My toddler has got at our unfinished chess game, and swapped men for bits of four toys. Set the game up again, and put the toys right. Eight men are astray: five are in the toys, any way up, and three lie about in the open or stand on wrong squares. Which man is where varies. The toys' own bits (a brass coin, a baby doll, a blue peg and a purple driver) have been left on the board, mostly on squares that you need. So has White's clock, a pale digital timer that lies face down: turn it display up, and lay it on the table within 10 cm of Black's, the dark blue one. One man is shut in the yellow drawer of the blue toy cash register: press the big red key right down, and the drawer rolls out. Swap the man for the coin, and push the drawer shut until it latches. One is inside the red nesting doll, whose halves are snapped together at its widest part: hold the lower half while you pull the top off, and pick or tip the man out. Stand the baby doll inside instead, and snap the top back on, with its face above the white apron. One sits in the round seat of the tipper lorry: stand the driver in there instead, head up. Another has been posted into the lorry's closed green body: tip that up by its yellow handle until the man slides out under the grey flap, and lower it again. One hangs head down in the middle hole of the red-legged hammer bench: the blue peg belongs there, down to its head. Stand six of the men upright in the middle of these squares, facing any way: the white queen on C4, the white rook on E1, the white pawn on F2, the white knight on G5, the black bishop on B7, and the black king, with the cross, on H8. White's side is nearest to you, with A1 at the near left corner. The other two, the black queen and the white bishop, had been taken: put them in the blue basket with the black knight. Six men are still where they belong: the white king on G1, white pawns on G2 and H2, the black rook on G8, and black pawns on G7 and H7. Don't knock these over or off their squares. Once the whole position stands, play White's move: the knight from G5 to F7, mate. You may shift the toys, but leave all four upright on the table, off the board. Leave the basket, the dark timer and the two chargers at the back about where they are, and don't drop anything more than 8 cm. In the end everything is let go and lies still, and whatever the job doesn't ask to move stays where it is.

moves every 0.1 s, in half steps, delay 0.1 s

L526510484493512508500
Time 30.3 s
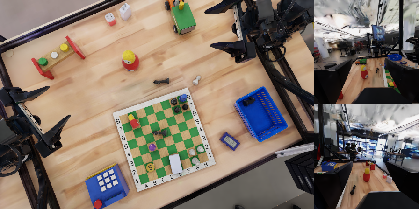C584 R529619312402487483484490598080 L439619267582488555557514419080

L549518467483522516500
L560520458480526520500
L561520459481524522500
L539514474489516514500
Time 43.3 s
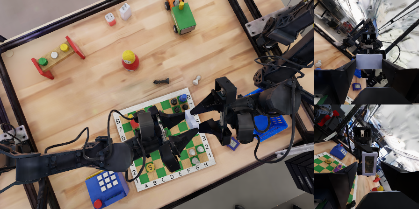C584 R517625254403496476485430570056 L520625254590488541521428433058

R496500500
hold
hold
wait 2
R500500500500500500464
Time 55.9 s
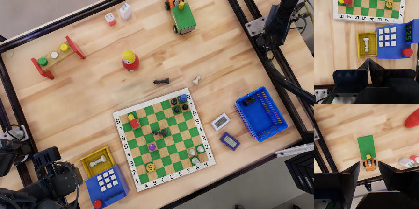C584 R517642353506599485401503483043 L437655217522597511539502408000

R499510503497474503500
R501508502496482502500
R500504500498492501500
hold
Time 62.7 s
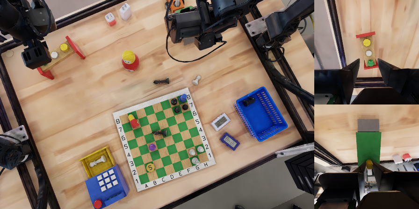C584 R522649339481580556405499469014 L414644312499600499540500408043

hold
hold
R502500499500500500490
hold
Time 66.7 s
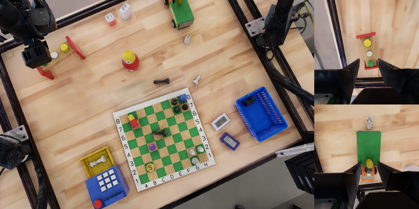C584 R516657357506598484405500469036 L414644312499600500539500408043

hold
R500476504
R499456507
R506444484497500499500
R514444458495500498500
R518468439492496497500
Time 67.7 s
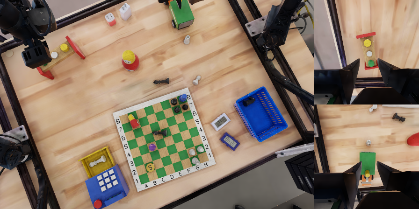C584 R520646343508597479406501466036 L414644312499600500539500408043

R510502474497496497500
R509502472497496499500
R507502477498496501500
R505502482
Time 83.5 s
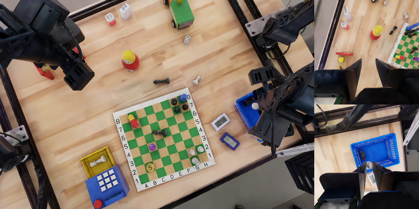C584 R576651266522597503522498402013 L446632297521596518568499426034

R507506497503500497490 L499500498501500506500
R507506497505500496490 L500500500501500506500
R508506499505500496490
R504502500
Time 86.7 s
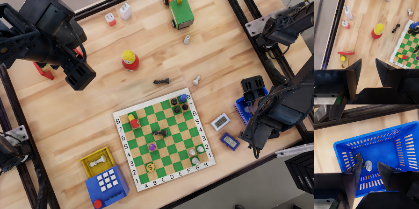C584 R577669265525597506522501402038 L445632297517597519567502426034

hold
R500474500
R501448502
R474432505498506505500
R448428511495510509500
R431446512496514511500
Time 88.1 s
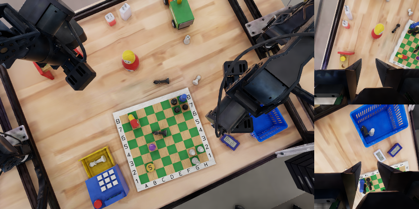C584 R549649270512599499500499400038 L445632297517597519567502426034

R443488510501508506500
R427482513500512509500
R455490507501508506500
R456492509501506506500
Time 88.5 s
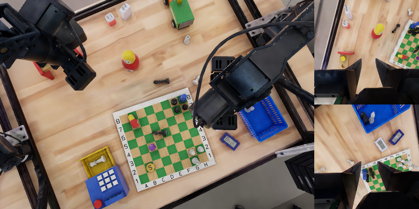C584 R538646272507600498494499400038 L445632297517597519567502426034

R446492511502506505500
R438488513501510506500
R454490510501506506500
R464500508502504505500
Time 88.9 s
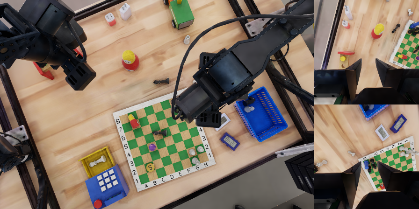C584 R528645273504600498489499401038 L445632297517597519567502426034

R469506505
R473508503502502504500
R477508504
R482506504502502504500
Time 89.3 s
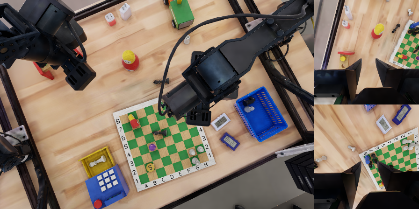C584 R523646274502600500489500401038 L445632297517597519567502426034

R486504504
R488504503
R490504502
R490502502501502502500
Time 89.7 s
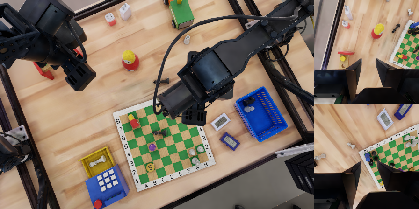C584 R521647275501600500488500401038 L445632297517597519567502426034

R492504501
R492504501
R494502501
hold
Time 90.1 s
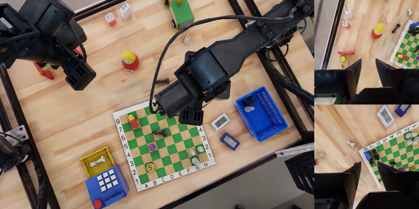C584 R519647275500600500487500401038 L445632297517597519567502426034

hold
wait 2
R498524501
R496542500
R496546500
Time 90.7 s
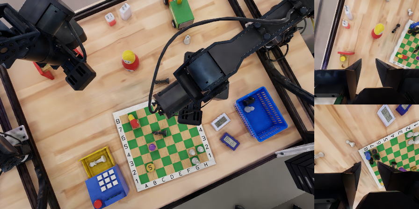C584 R519652275500600500487500401038 L445632297517597519567502426034

R496532500
R500526500
R500524500
R500522500
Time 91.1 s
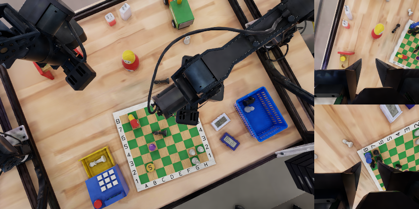C584 R519657275500600500487500401038 L445632297517597519567502426034

R500518500
R500514500
R500512500
R500512500
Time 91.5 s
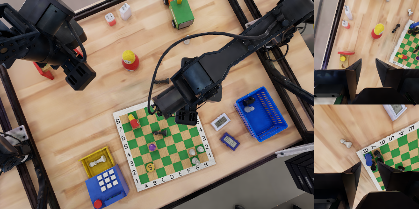C584 R519660275500600500487500401038 L445632297517597519567502426034

R500512500
R500510500
R503508501
R503504501
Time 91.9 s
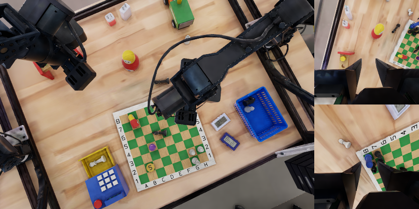C584 R519662275500600500487500401038 L445632297517597519567502426034

hold
hold
hold
hold
R500500500500500500468
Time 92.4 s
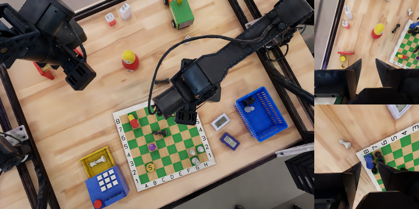C584 R519662275500600500487501401038 L445632297517597519567502426034

R500500500500500500468
R497500499501500502480
R500500500500500500491
R500500500500500500491
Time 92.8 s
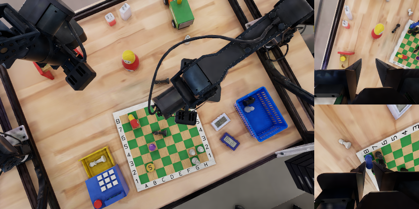C584 R519662275500600501487501401016 L445632297517597519567502426034

R500500500500500500491
R500486500
R502476499
R500462500
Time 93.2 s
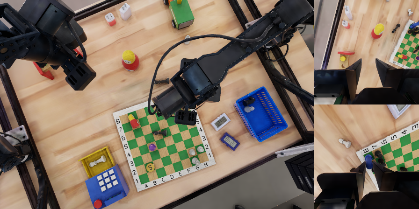C584 R518660275500600501487501401016 L445632297517597519567502426034

R501458502
R498472501
R500490500
hold
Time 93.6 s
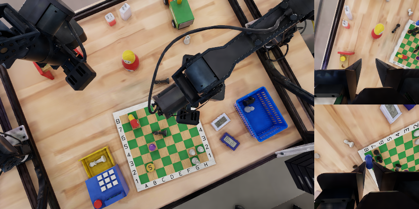C584 R519655276500600501487501401016 L445632297517597519567502426034

hold
hold
R497476499496502502490 L503498488514500492512
R498454501495504502490 L506496475526496484512
R490450502487516506490 L508494470531494477507
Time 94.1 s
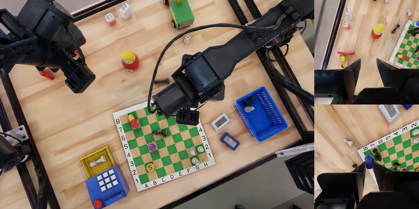C584 R518650275498600499486499401016 L446632295522594527568505427044

R486460504480526509490 L506494471530494475500
R476470506475530509490 L507494473529494472500
R471478509475530509490 L508492474526494471500
R468482512475530509490 L506492475524494470500
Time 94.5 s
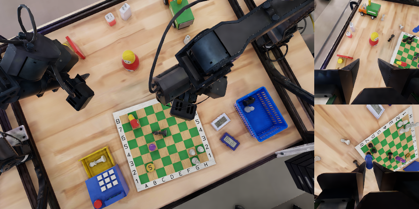C584 R514644277491599486468484407016 L447631289536581546572507431045

R466482513475530509490 L506494475523494468500
R466482511474530510490 L506494475520494467500
R466484513474528510490 L506492475519494465500
R464484512474528510490 L505492478517494464500
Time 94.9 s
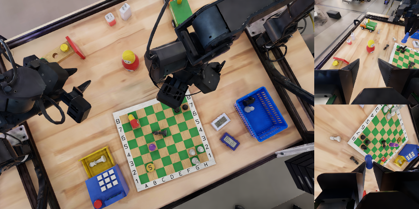C584 R507641279480594472451465420016 L449630284550563559576500435045

R464484512474528510490 L506494480516494462500
R463486515472526511490 L506496480513494461500
R463486515472526511490 L506494480511496462500
R462486513470524511490 L508496483509496463500
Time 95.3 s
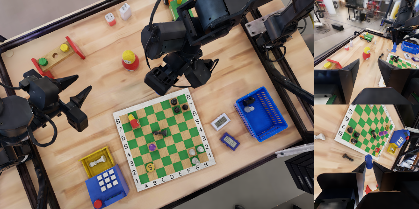C584 R499638282466585460441448438016 L450629280562542566577487437045

R462484513469524510490 L509494485509496461500
R460484514469522510490 L509494491506494460500
R459484516468520512490 L511496495504494461500
R461484516466518513490 L510498502504494461500
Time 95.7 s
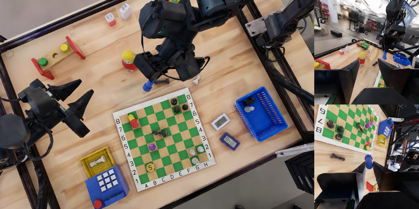C584 R491635285452572450437432462016 L452627279567521571573470439045

R461484516466518513490 L509498505504492461500
R459484516466516513490 L504498505502492462500
R459484516466514513490 L503498503502494460500
R459484516466510513490 L501500502500496476500
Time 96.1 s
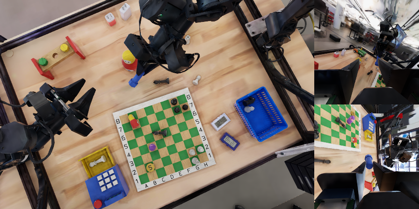C584 R483632288440554442441420486016 L454627280567501575566452442045

R459486516464508512490 L498500501500498491500
R459484516463504515490
R463488515465502514490
R477492508478500510490
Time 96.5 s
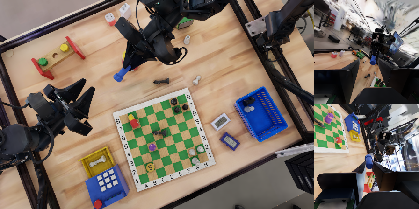C584 R474629291432532434450414510016 L454627280566498575564449442045

R481494506484498507490
R477490508482496508490
R478490510480496509490
R485492507485498507490
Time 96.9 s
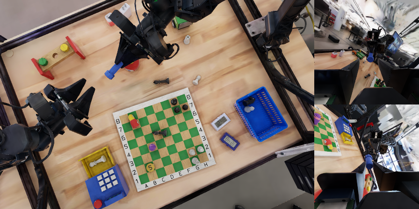C584 R470627293431519430454414521016 L454627280566498575564449442045

R488494503487496506490
R491496504489496505490
R489496505489496505490
R489494505490496507490
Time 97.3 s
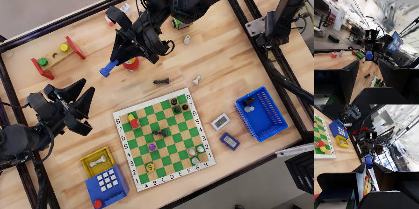C584 R468627294432511427457414527016 L454627280566498575564449442045

R491496504489496505490
R493496503491494504490
R495498502495496502490
hold
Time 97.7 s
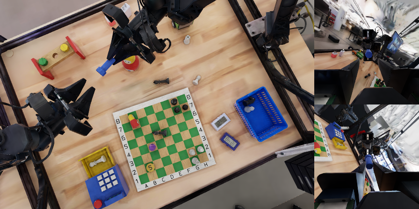C584 R466626294435504425459414531016 L454627280566498575564449442045

hold
hold
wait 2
L516498515
L525498526
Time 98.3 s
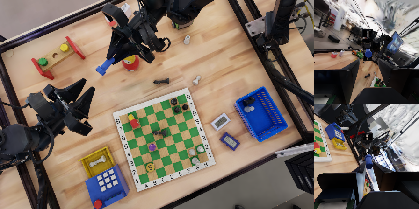C584 R466626294435504424459414531016 L454627280566499575565450443045

L526494528
L520496520
L516498517
L515496513
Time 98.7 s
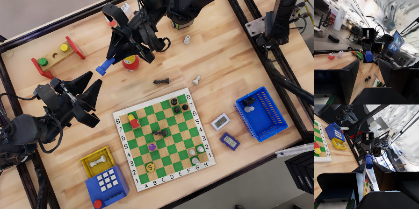C584 R466626294435504424459414531016 L459627285566499575565450443045

L511496515
L509498511
L508498507
L508496507
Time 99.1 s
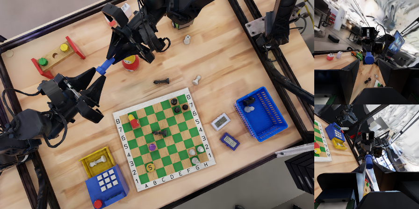C584 R466626294435504424459414531016 L461626287566499575565450443045

L508498507
L508498507
L505498506
L503496503
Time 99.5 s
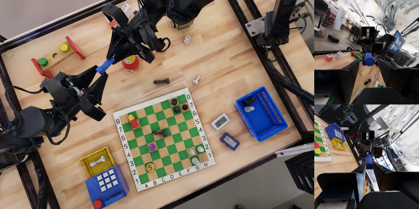C584 R466626294435504424459414531016 L462626289566499575565450443045

hold
hold
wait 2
L500498500500500500466
L498500501500500500466
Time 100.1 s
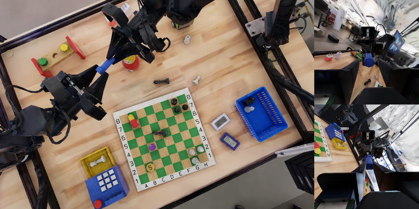C584 R466626294435504424459414531016 L462626289566499575565450443034

L500500500500500500477
L500500500500500500487
L500500500500500500487
L500500500500500500487
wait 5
R500500500500500500516
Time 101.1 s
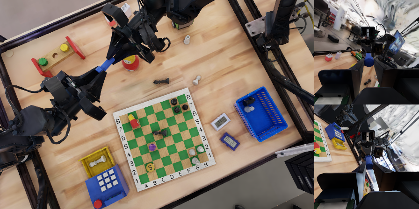C584 R466626294435504425459414531016 L462626289566499575564450442024

R500500500500500500516
R499500503500500500513
hold
hold
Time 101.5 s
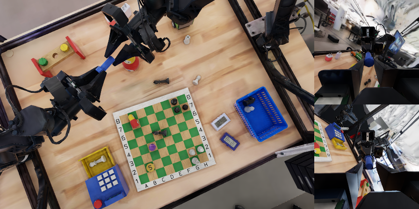C584 R466626294435504425459414531031 L462626289566499575564450442024

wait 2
R518500520 L482504489497500508490
R538500544 L465506476495502518490
R546504558505510496500 L454512486492500526490
R546504558510518493500 L451514504489496529490
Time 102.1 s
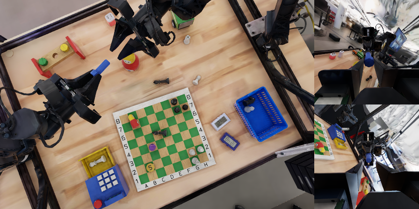C584 R472625302433505426458415532031 L456627286566507575569454444024

R532506542510516493500 L465510509493496523490
R530510546514520492500 L465508516491494524490
R533512558517526488500 L460510523489492529490
R523512542513520490500 L470510516490494522490
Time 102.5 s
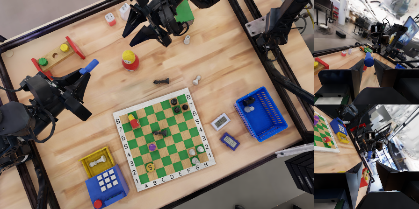C584 R479627312424516437458414529031 L448630289559525577579464451024

R523512540514518487500 L471510518489492520490
R529512550519522485500 L462510524485490524490
R521510541515516489500 L471508518489494518490
R523512540516514486500 L473506517487494519490
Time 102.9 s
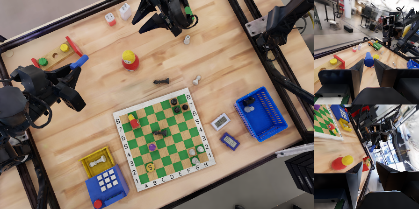C584 R484630321419530450453415525031 L442632293550540577586472458024

R529514550520518482500 L466510522482492523490
R535516563527520477500 L457514531476488529490
R535520563528520474500 L457516531476490529490
R534518561527516472500 L458514528472490526490
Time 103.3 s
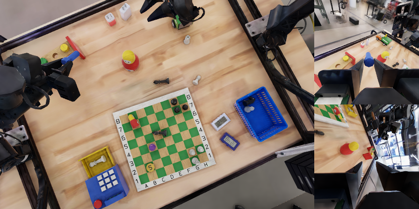C584 R490632331420549465443420518031 L434634298537558572593482467024

R534518561528512470500 L458516528471490524490
R534518559528508470500 L460516527469490523490
R535518557525506469500 L461516526469492523490
R532518556525504467500 L462514524468492521490
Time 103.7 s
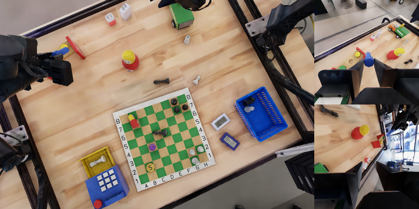C584 R497636343431570481428431507031 L426637304521577560597491477024

R532518556524502465500 L462514524466490518490
R530520552522496466500 L464516523465492516490
R529518550522494466500 L466518522465492514490
R530520546518492463500 L469518519464494512490
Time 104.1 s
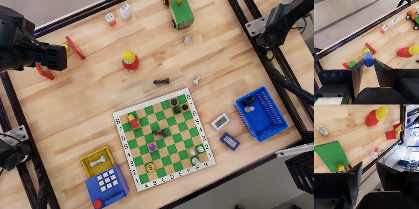C584 R504639353450586491414450496031 L419640308509591541599498484024

R529520544518490463500 L472518515464494512490
R526520539515486465500 L476520511465496509490
R523518536512486468500 L482520508466498507490
R515512524508490479500 L487516506476498504490
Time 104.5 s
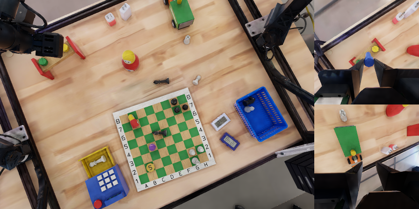C584 R509643361473596496405473484031 L414643310501599517599501488024

R512514517506490480500 L495512502479500503490
R508514514505488482500 L498512501479500503490
R508514514505488482500 L499510498481502502490
R509510509504490485500 L499508498484502503490
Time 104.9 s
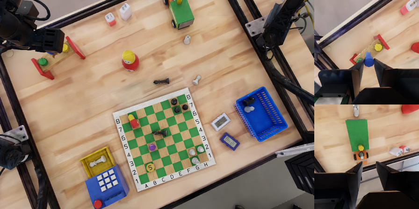C584 R511646364485599498404485475031 L413646311500600503599501488024

R505504506503496492500 L500504500490500502490
R504506505502494490500 L500504500
R503510503501490488500
R501512502503488488500
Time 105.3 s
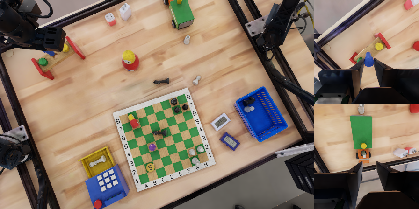C584 R511647365492600499405492471031 L413646311499600499599501487024

R503512503503488488500
R502508504503490488500
R503506503501494493500
hold
